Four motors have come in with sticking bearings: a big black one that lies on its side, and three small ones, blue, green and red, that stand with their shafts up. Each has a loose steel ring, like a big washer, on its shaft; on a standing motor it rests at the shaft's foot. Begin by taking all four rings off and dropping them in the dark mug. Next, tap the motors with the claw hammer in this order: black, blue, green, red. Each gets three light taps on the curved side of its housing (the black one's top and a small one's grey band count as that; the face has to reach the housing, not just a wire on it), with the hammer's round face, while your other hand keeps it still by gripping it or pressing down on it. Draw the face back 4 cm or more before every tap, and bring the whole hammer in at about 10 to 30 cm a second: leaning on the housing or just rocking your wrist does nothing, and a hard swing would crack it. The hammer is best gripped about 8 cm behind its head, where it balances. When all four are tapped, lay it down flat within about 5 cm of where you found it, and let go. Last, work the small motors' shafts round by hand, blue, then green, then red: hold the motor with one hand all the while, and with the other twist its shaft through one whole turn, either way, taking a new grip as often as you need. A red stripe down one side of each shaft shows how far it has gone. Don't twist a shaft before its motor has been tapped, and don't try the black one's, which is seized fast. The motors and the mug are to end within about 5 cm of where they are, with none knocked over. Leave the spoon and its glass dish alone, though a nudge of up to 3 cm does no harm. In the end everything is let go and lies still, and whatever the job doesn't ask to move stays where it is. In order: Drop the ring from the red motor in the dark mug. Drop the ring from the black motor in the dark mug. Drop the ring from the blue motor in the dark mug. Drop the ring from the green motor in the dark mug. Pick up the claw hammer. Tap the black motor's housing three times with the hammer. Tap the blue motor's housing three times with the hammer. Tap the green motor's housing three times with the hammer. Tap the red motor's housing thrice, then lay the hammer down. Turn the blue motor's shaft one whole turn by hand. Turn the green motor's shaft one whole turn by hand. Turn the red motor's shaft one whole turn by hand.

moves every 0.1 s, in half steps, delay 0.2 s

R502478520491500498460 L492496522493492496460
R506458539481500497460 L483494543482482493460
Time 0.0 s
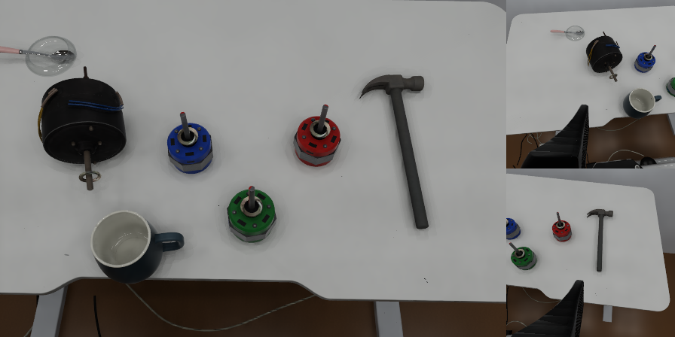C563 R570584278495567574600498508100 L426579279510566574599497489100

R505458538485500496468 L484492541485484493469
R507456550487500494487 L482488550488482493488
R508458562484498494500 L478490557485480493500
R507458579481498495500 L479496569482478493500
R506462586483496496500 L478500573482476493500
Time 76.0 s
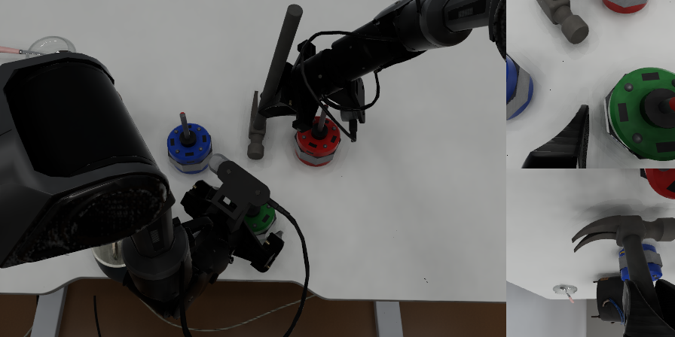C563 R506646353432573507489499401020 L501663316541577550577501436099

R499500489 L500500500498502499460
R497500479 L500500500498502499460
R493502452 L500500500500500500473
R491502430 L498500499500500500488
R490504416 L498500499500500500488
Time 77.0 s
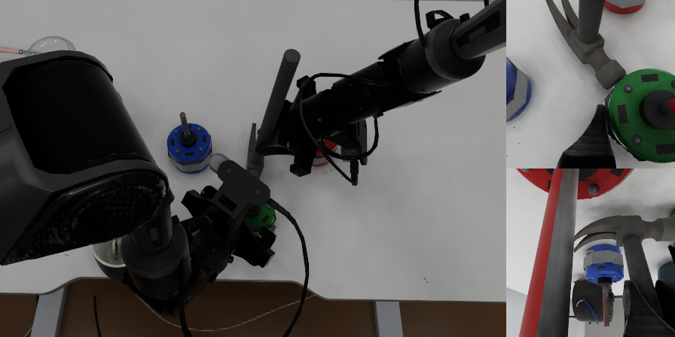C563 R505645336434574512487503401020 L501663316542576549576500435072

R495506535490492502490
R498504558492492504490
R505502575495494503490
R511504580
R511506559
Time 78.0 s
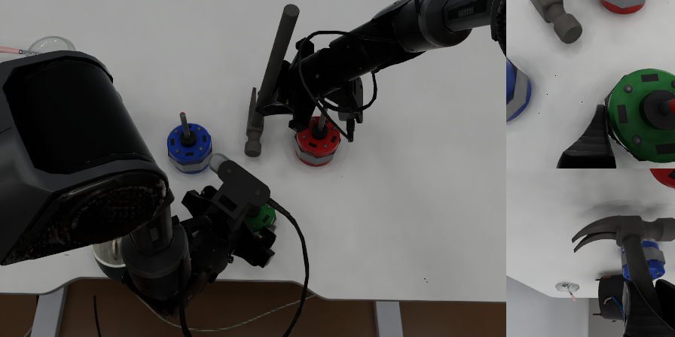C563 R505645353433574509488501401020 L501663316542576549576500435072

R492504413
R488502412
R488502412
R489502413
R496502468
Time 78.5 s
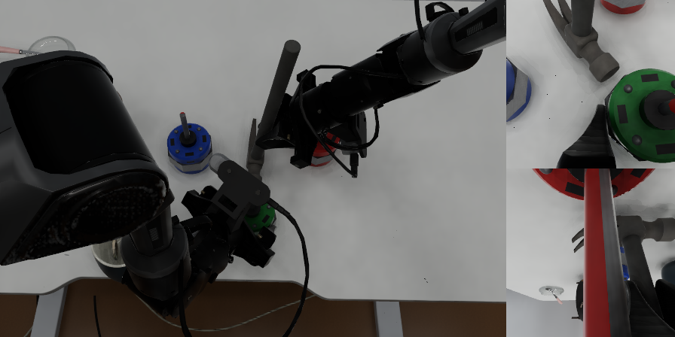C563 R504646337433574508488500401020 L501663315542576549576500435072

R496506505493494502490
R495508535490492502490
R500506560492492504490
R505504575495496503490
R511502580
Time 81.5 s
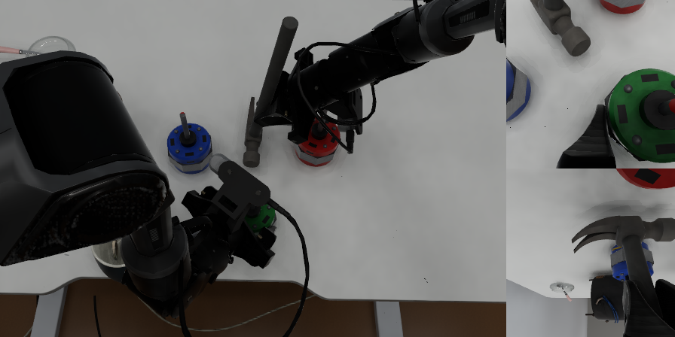C563 R504645349433573509488501401020 L501663315542577549576500435072

R503506503
R503506500
R503506497
R503506497
R504506498
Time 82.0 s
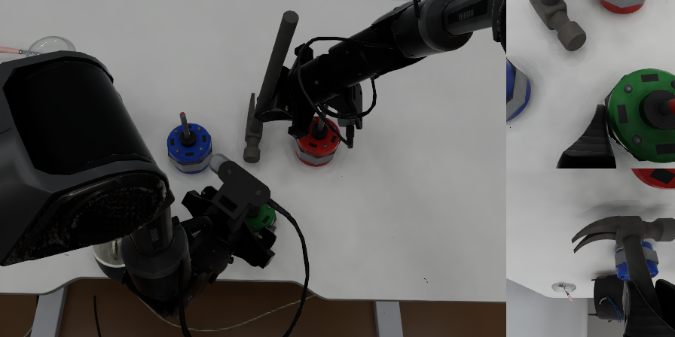C563 R504645351432573508489501401020 L501663315542577549576500435072

R503504500
hold
hold
hold
hold
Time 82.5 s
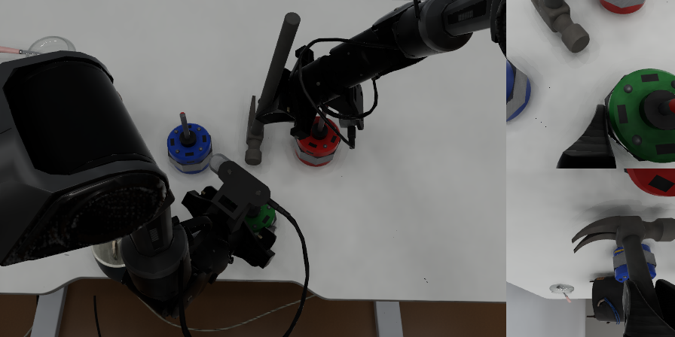C563 R505646350432573507490500401020 L501663315542577549576500435072

R507482511498512493490 L500500500500500500530
R512464523496524486490 L500500500500500500530
R520460538497528485490 L489474485500500500520
R526464547500528487490 L478450471
R522476542502520491490 L479442469
R524486549504516493490 L485432472
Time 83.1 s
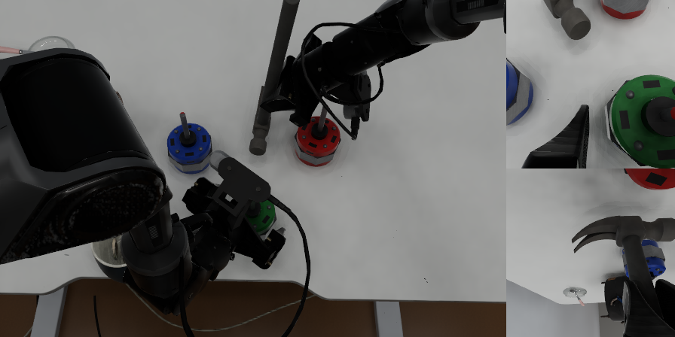C563 R507641355438577512478497403020 L501659316542576550577500436099

R531486560505516491490 L485426474499500502500
R528490554506512492490 L491440479
R533496557505512494490 L510458503502498504500
R537502559505510494490 L529474524503496505500
R544506563504510493490 L546478541505494504500
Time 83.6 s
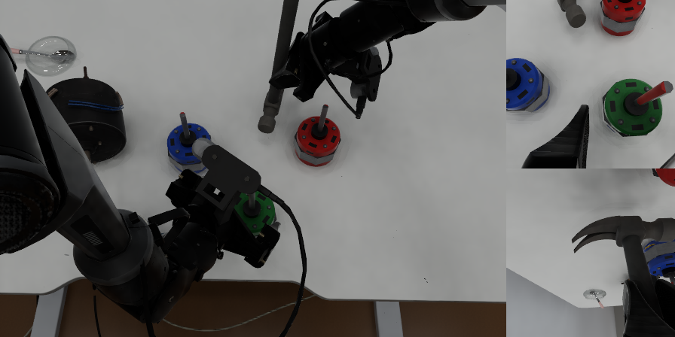C563 R512639363442579517470499405020 L499647313541575552579499438099

R551506564502510491490 L555478549504494501500
R556506560501508490490 L556484552504494501500
R559508557501506490490 L553492552504494501500
R562510554502506488490 L551506551504492501500
R563510553502506488490 L550512550503490500500
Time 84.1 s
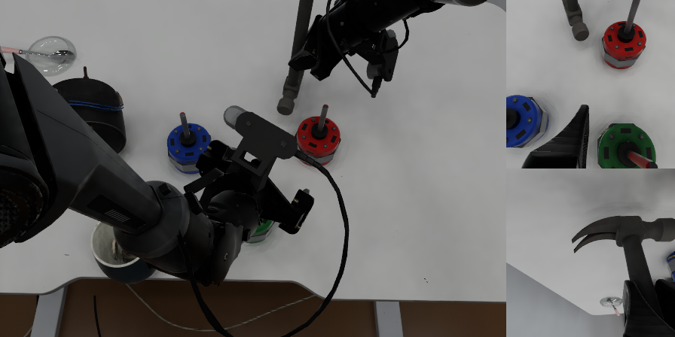C563 R521642373446582517467498406020 L511642325539572557583501444099

R543504539503506490490 L532512530502492501500
R539504538503504490490 L528520523504490498500
R536502538505504491490 L527528520507490498500
R535502540504504493490 L529528522508490496500
R527498533505506494490 L522516511507494498500
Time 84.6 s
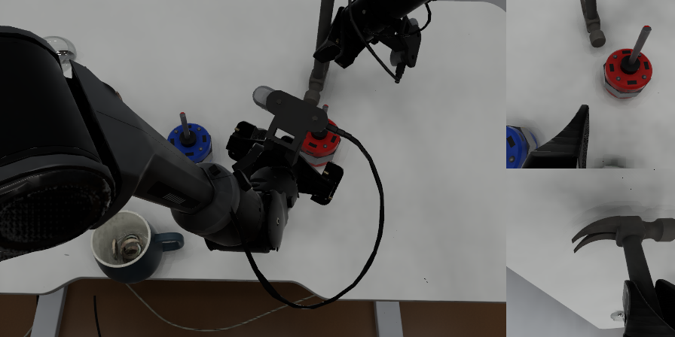C563 R530645379451586515467497406020 L518646334535570563587500451099

R526498532507506495490 L518512507507494498500
R522496529507504495490 L516512506510494498500
R521496531508504496490 L516514506510494498500
R520494529509504495490 L516512503507496498500
R520494529509506495490 L514510502505496497500
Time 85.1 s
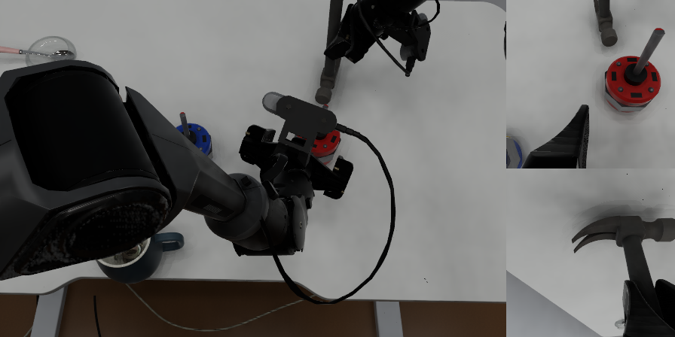C563 R535646381454588513466496406020 L522650337532566568590500457099

R517494530509506495490 L514508502505496497500
R516492531508504496490 L514510502505496497500
R517492530508504496490 L513508500505496497500
R512492526510504498490 L510504498
R509490523510504498490 L507500495
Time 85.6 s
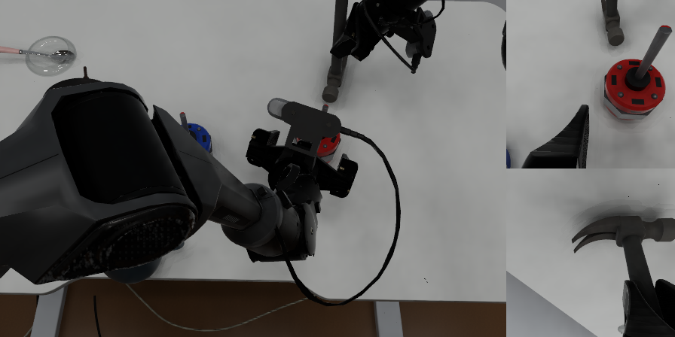C563 R537647383456589513466497406020 L524653339530563571592500461099

R505490522510504498490 L505498494
R504490524510504498490 L505496494
R504490524508504499490 L505498494
R502490523510504501490 L503500497
R502490520508504499490
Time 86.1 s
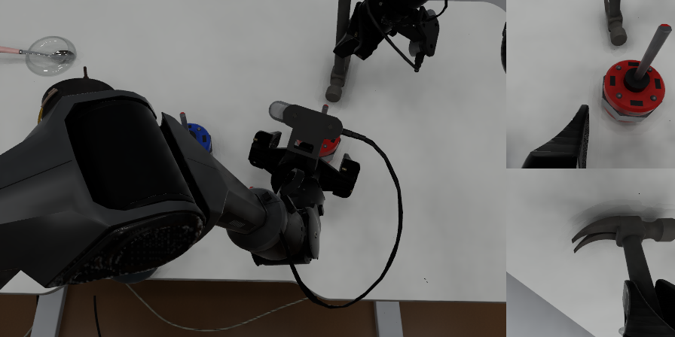C563 R538647383457589513466497406020 L524653339531562572592499462099

R503492515508504499490
R501492511
R499494507
R497496503
hold
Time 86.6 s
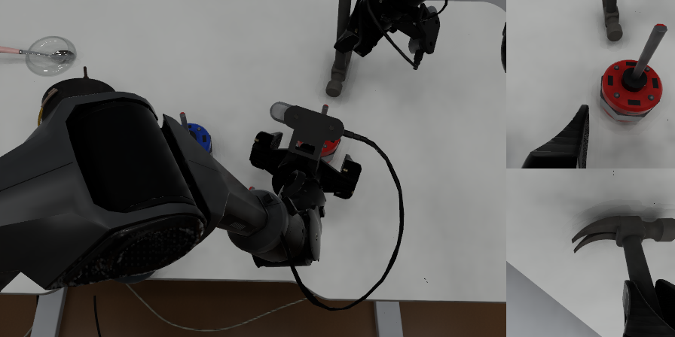C563 R539647385457589517464501407020 L524653338531562572592499462099

hold
hold
hold
hold
R498498499 L505518512
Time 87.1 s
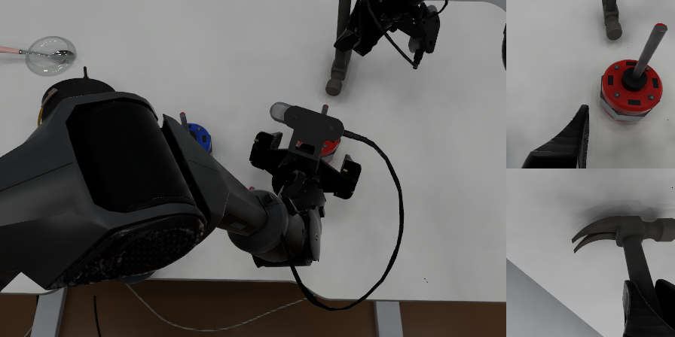C563 R539647385457589517464501407020 L524653338531562572592499462099

R498498496 L509532523
R498500496 L511540530
L506528524
R497502497 L507524519
R498500496 L510522516
R498500496497498500490 L510522516
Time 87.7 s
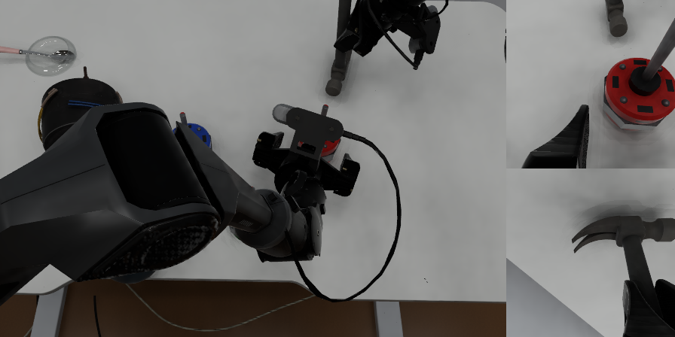C563 R539646385457589517464501407020 L526659342530562573593500462099

L506522515
L505518512
R498504496 L505516512
R498506493 L505516512
R498506493 L507516514
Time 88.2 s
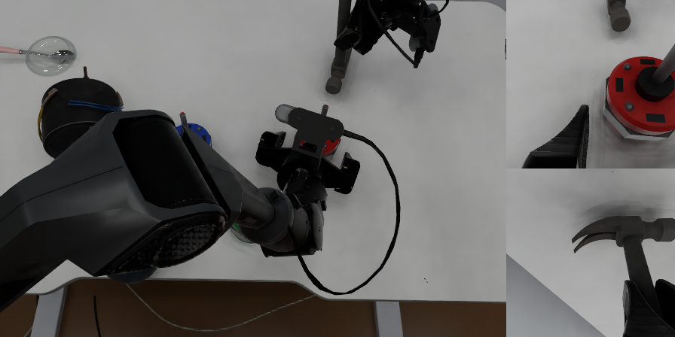C563 R538646385457588518464501407020 L527663345530561573593499462099

R499506494 L505512509
R498506496 L503506505
R498506496 L503502503
R500504497
hold
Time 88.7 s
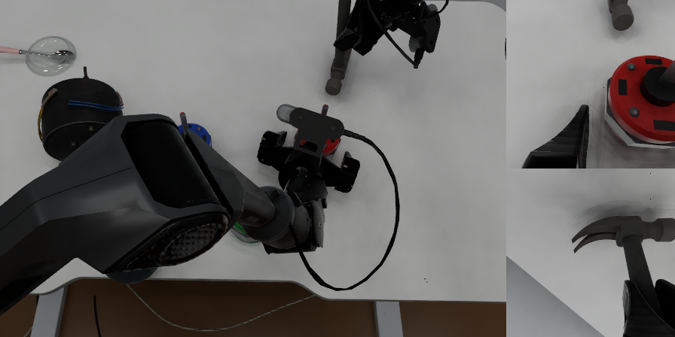C563 R538646385457589517464501407020 L527665346530562573592500462099

hold
hold
hold
hold
hold
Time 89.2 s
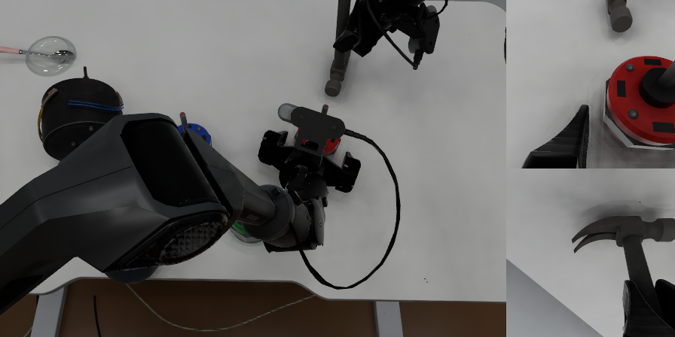C563 R538646385457589517464500407020 L528665346531562572592500461099

hold
R498502490 L500500500500500500460
R494502482 L500500500500500500460
R485502456 L500500500500500500473
R475496440 L500500500500500500488
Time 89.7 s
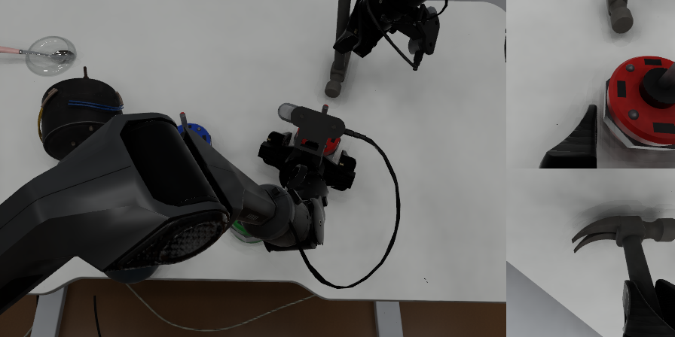C563 R538647383457589515464499407020 L528665346531562572592500461071

R467494428 L500500500500500500488
R462492427 L500500500500500500488
R464494425
R468496423
R486496473
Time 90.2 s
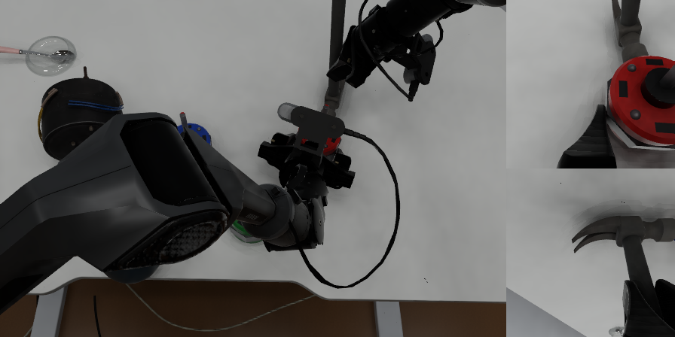C563 R533647368458589517464500407020 L528665346531562572592500461071

R498502509493498502490
R506504539489496504490
R519504558492498501490
R533502572
R544500578
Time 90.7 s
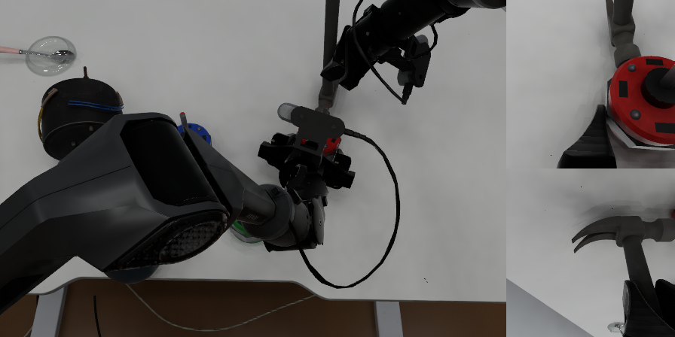C563 R532646372456588517465501406020 L528665346531562572592500461071

R537500559
R528502539
R512502507
R500504484
R488504456
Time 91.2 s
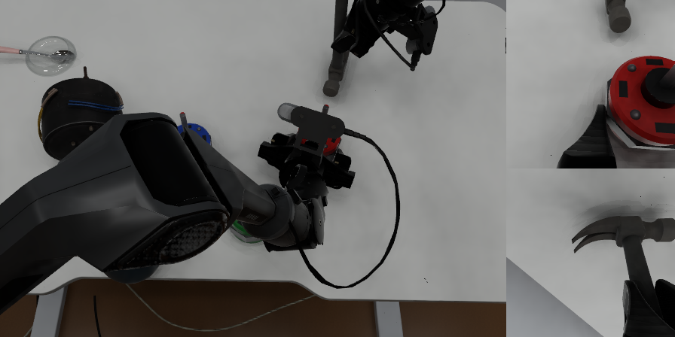C563 R537646384458589517464501407020 L528665346531562572592500461071

R479502435
R471498426
R464494425506500502490
R464492425505500504490
R466494425
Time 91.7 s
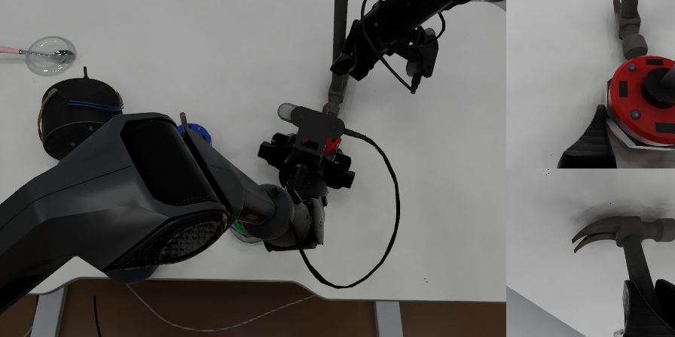C563 R535647371458590515464498407020 L528665346531562572592500461071

R486496473
R497502510495498503490
R505504538492496504490
R519504558493496502490
R533502572
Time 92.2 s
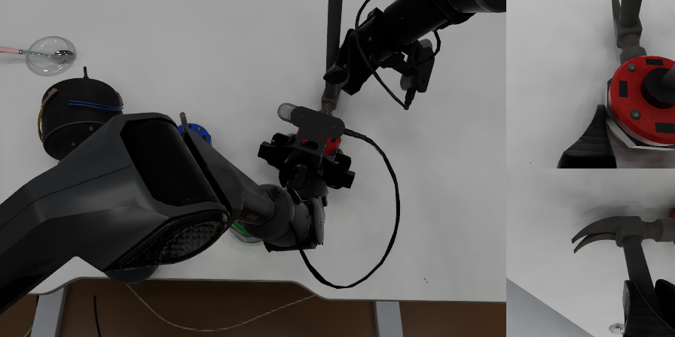C563 R532646370457588519463502407020 L528665346530562572592500461071

R544500578
R538500561
R528500539
R510502506
R500504484
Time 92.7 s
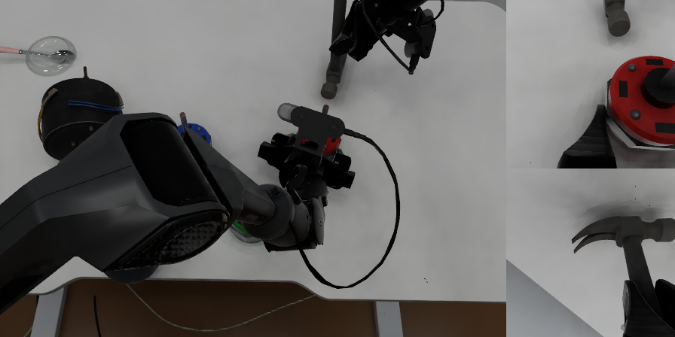C563 R537646384457588518464501407020 L528665346530562572592500461071

R488504456
R477502434
R471496426
R464494425
R464492425
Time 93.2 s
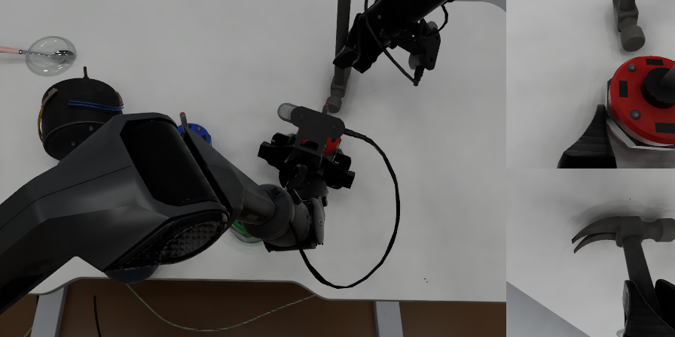C563 R536648374458590514464498407020 L528665346530562572592500461071

R466496425
R488496474
R497502510495498503490
R503504534489496504490
R514504543492498504490
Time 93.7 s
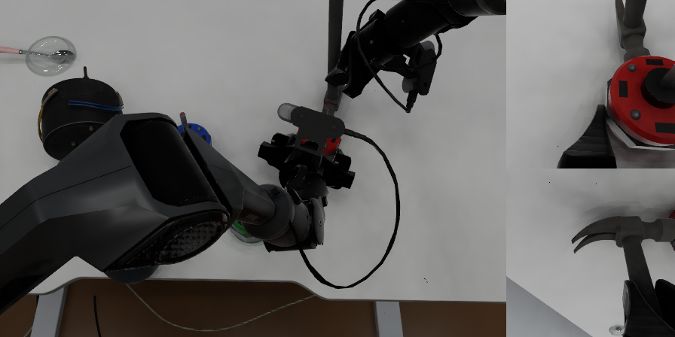C563 R533645368458589521463504407020 L528665346530562572592500461071

R524504543
R525504529
R522504524
R516504521
R513502522
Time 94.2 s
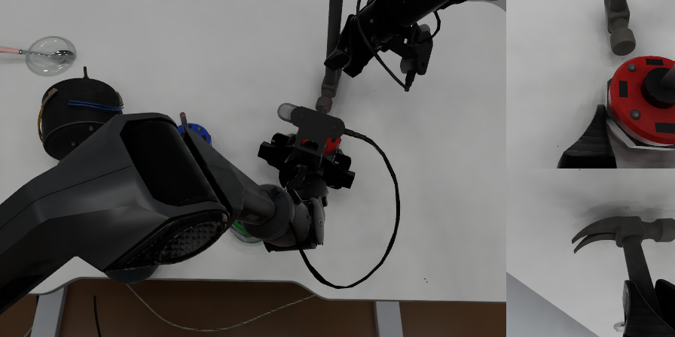C563 R534646376457588518464501407020 L528665346530562572592500461071

R513500519
R514500517
R516500516
R516500516
R514500517
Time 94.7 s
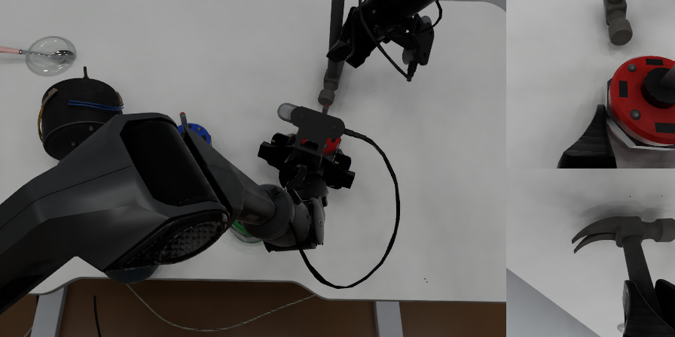C563 R535646380456588517464500407020 L528665346530562572592500461071

R513500513
R510500506
R509500502
R507500501
R507500501
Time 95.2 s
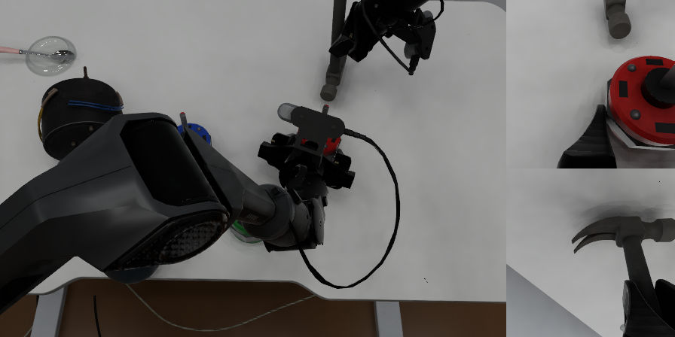C563 R536646382456588517464500407020 L528665346530562572592500461071

R509500502
R507502501
R506500502
hold
hold
hold
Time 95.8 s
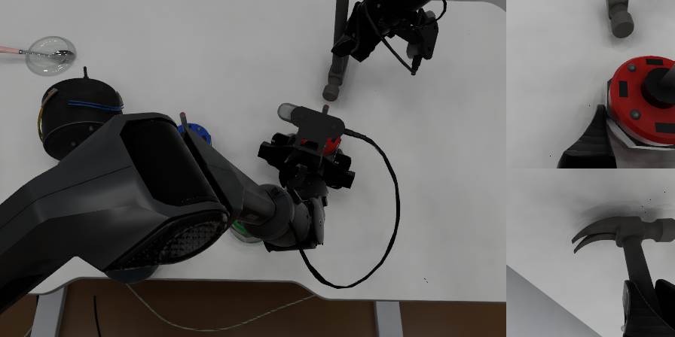C563 R537646382457589517464500407020 L528665346530562572592500461071

hold
R507492495509490489490 L500500500500500500520
R515484492518478479490 L500500500500500500520
R519480487524470471490 L491476482500500500514
R519476490528468469490 L485454462
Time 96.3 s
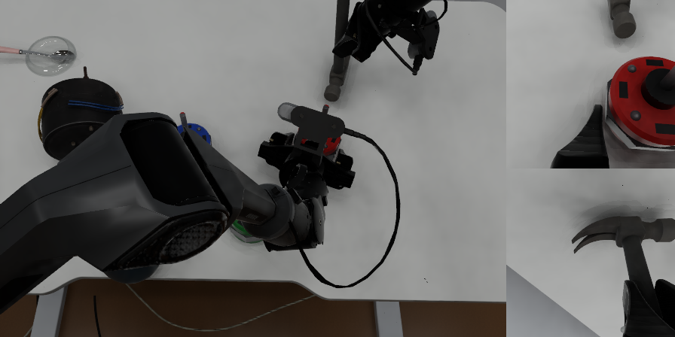C563 R539646381459590516467502406020 L528665347530562572592499462089

R514480496524476478490 L488452461
R514484496522476480490 L492436460503502500500
R515486494522474477490 L485430456503502500500
R512490495520476480490 L483440465
R517492496523474475490 L477448478501512511500
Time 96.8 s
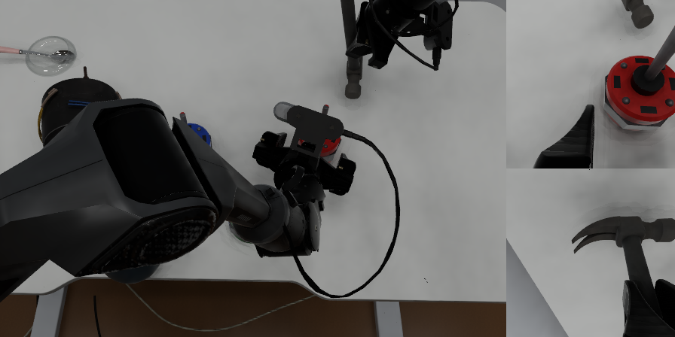C563 R542643378470593522486519403020 L525656340531564571591501459090

R519494495527470473490 L468456491499524520500
R524498494531466469490 L463462500497534529500
R522500495533464467490 L462468508496538530500
R522502495533462467490 L463474510494540532500
R523502498534462466490 L461478509494540532500
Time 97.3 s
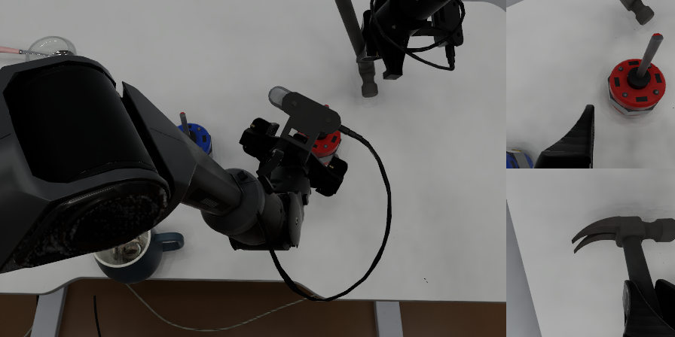C563 R546643375479593530509532406020 L519648339533568565583511446090

R523502498534462466490 L464480506494542532500
R524502499534462466490 L464482506494544529500
R523502501535462464490 L464482506494544529500
R523502501535460464490 L462482505493544528500
R522502502535460464490 L460484501494544529500
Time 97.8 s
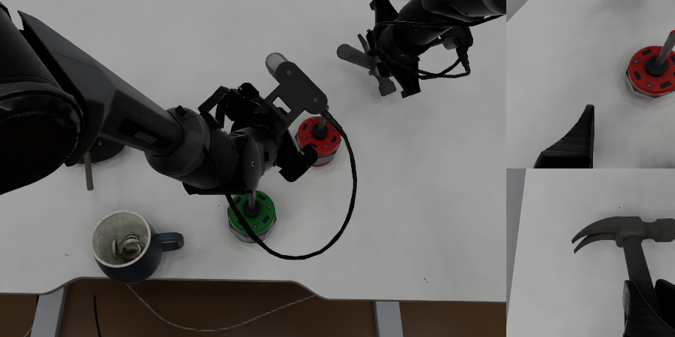C563 R550645372488590541537543418020 L511644343535578552561523424090

R522502502535460464490 L460486498494546526500
R519500503536462463490 L457488495494546526500
R519498503536460463490 L457490492494544526500
R519496503536460463490 L457490492494544526500
R517496501535460461490 L458488494495544525500
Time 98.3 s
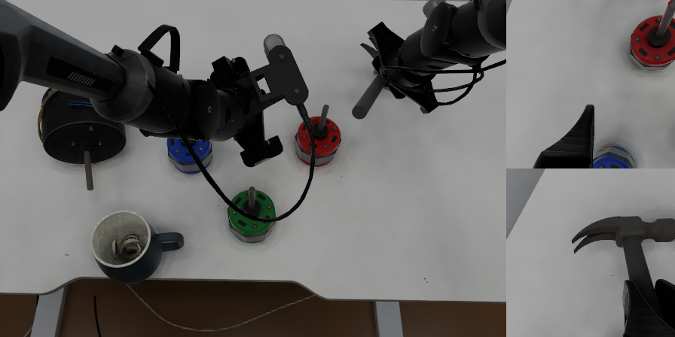C563 R555649368495584553564544437020 L503641345534586537530528409090

R516494503535460461490 L461484496495544525500
R516496503536460460490 L463484498496544523500
R516500500536460460490 L463484495494542523500
R514504496535460459490 L460486495494544523500
R514504493533460460490 L460486495492544525500
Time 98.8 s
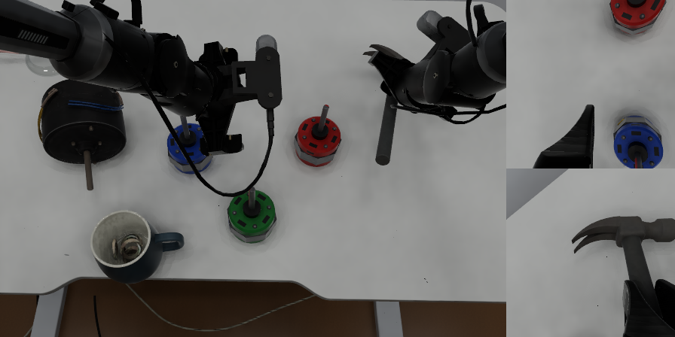C563 R560651366499575566585536461020 L494640345527593524497526404090

R514502493533460460490 L460486495492544525500
R516502493535462459490 L460484492492544525500
R518504494535462459490 L457486492489544525500
R515516494532466462490 L460486492489542525500
R510524498528472466490 L462488492489538522500
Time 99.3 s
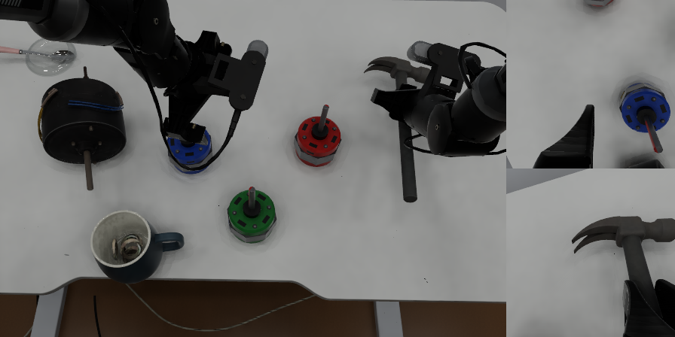C563 R564655363500565576597517486020 L485637346517598513464518409090

R504520498523478475490 L471496488490530518500
R497514500518484484490 L476502488490524515500
R494506508518488491490 L480504486491518514500
R491500514518490494490 L485502487492514509500
R492496516518492497490 L486502488494512508500
